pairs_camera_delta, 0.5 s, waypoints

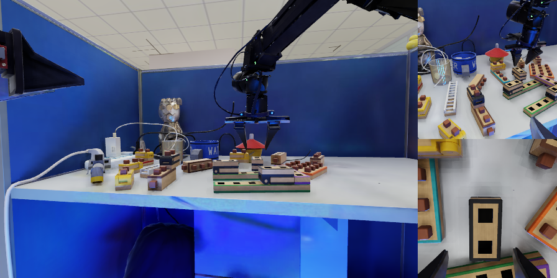R 134 20 547, 6 95 30, 98 0 -20, 50. L -212 -77 270, 54 -5 84, 84 2 -54, 88. Camera 124, -1 -100 -4

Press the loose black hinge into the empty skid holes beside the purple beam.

R: position x=+4 y=+34 z=+9 rotation rx=-0.1 ry=+0.0 rz=-0.2 grip=+1 | L: position x=+0 y=+0 z=+0 rotation rx=+0.1 ry=+0.0 rz=+0.0
